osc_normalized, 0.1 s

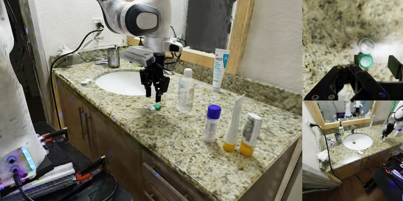R 442 -115 52, 0 0 -100, 13 99 0, 52. Camera -92 -580 377, 67 60 -43, 67 -74 2

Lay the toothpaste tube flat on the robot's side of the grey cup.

[0.021, 0.088, 0.018, 0.003, -0.013, 0.002, -0.18]
